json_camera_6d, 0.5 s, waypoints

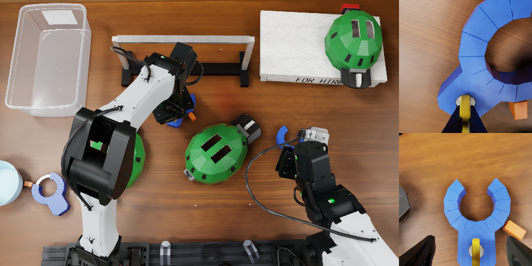R 242 47 851, 4 -40 92, 98 20 4, 59. L -69 -45 912, 0 33 94, 92 -38 14, 6. Camera 894, 0 -31 -95
{"right": {"position": [0.242, 0.047, 0.851], "rotation": [0.199, -0.895, -0.400, 0.979, 0.199, 0.043], "gripper": 0.059}, "left": {"position": [-0.069, -0.045, 0.912], "rotation": [-0.400, -0.866, 0.301, 0.917, -0.376, 0.136], "gripper": 0.006}}

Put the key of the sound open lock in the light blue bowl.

{"right": {"position": [0.242, 0.047, 0.851], "rotation": [0.203, -0.894, -0.400, 0.978, 0.205, 0.039], "gripper": 0.059}, "left": {"position": [-0.072, -0.044, 0.912], "rotation": [0.260, -0.911, 0.320, 0.965, 0.253, -0.066], "gripper": 0.000}}
